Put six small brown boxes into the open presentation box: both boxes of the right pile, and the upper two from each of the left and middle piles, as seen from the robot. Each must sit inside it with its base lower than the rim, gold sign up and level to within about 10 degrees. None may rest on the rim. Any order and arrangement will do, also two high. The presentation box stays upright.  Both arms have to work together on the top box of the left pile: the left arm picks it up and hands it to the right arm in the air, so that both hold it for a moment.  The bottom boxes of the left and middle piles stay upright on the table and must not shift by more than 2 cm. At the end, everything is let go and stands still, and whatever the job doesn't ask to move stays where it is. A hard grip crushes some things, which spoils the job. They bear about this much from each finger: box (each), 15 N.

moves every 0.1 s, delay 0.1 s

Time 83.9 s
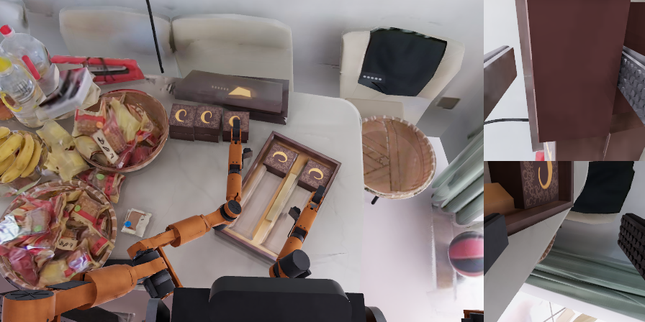C563 R562810383543542580522409536072e576781257 L500819447503526596500596474061e445762322

L499496499500499500495
L500498500500500500495
L499500500500500500495
L500500500500500500495
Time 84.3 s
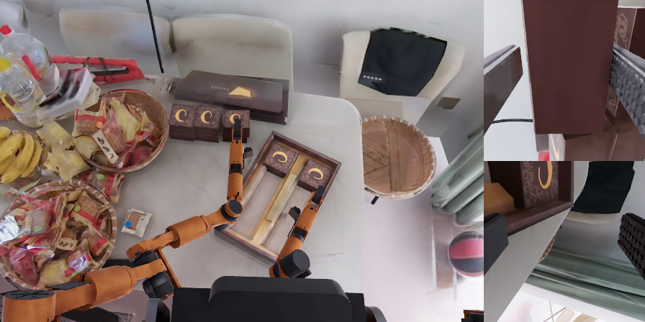C563 R562810383543542580522409536072e576781257 L500818447503526596500596474055e444763322

L500500500500500500495
L500500500500500500495
L500500500500500500495
L500500500500500500495
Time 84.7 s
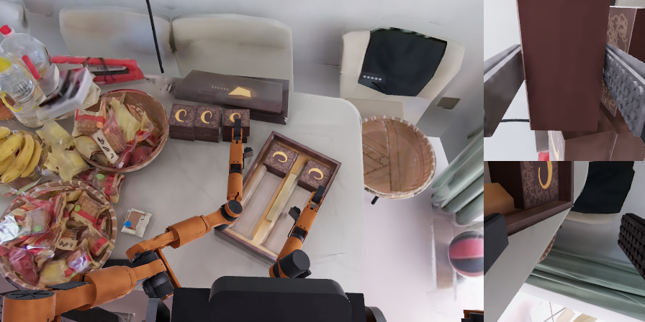C563 R562810383543542580522409536072e576781257 L500818447503526596500596474048e444763321

L500500500500500500495
L499495499500500500495
L498490498500500500495
L497489497500500500508
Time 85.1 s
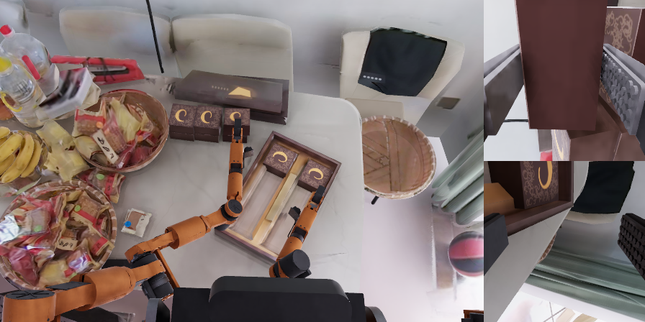C563 R562810383543542580522409536072e576781257 L500815446503526596499596474047e443764320

L498490497
L499495498
hold
hold
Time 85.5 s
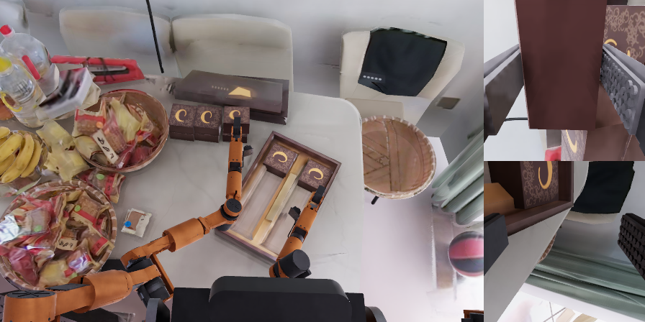C563 R562810383543542580522409536072e576781257 L500813446503526596499596474047e440766318

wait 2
L500499499e498501498
L502498494499501500500e494505495
L506498486498504501500e488510490
L510497479498506502500e482513486
